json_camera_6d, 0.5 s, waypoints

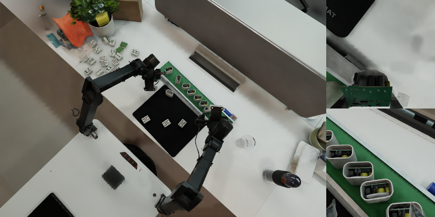R 261 25 963, 8 -60 79, 100 7 -5, 71. L -49 -197 1076, 28 3 96, -96 -2 28, 37. Camera 1071, 0 -24 -97
{"right": {"position": [0.261, 0.025, 0.963], "rotation": [0.027, -0.795, -0.606, 0.996, 0.070, -0.047], "gripper": 0.071}, "left": {"position": [-0.049, -0.197, 1.076], "rotation": [-0.030, 0.999, -0.019, -0.958, -0.023, 0.285], "gripper": 0.037}}

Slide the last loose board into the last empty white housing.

{"right": {"position": [0.124, -0.038, 1.009], "rotation": [0.226, -0.778, -0.586, 0.928, 0.355, -0.113], "gripper": 0.063}, "left": {"position": [-0.070, -0.187, 1.039], "rotation": [0.712, 0.515, -0.477, -0.464, 0.855, 0.232], "gripper": 0.026}}
